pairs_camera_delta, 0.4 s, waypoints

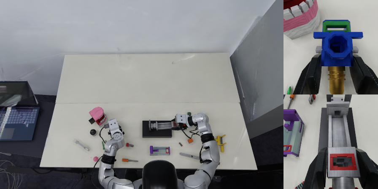R 167 170 1080, -79 29 54, -2 -89 46, 34. L -155 194 1142, -22 -27 94, 94 -31 13, 36. Camera 1138, -1 -45 -89

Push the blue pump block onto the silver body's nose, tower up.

R: position x=+2 y=-3 z=-4 rotation rx=-0.2 ry=-0.6 rz=+1.3 grip=-34 | L: position x=+0 y=+0 z=-1 rotation rx=-0.1 ry=-0.3 rz=+0.0 grip=-36
